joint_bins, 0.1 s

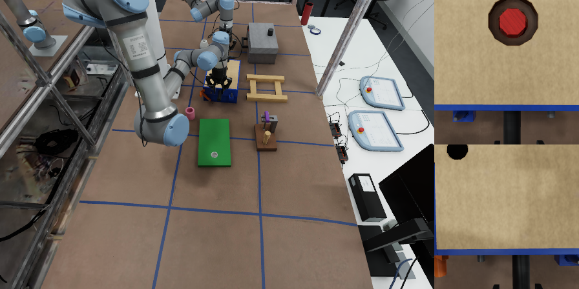R joints 30 -63 111 -100 112 -20, 377 -175 119, 0 -1 -100, 100 -5 0, 40. L joints -32 -118 -110 -84 -113 26, 394 183 123, 0 0 -100, -100 5 0, 40. Camera 421 -1147 986, -3 58 -82, 100 6 1

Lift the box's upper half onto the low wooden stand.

128 128 128 128 128 128 115 128 128 128 128 128 128 116
